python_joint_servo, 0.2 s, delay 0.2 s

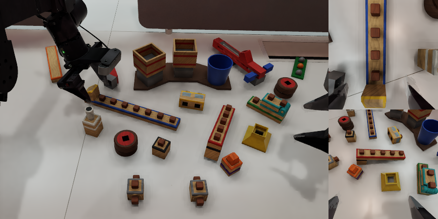R joints -14 67 46 -48 -49 -64, 259 -233 143, 39 68 -62, 86 -50 -2, 88. L joints -6 134 120 -79 18 105, 434 200 52, -13 -31 -94, -94 35 2, 75. Camera -74 40 533, 68 -2 -74, 0 -100 2
right.servo_j([-0.242, 1.164, 0.803, -0.831, -0.862, -1.113])
right.gripper.move(0.088)
left.servo_j([-0.102, 2.340, 2.088, -1.373, 0.316, 1.832])
left.gripper.move(0.075)

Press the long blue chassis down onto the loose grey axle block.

left.servo_j([-0.129, 2.356, 2.019, -1.282, 0.317, 1.814])
left.gripper.move(0.054)
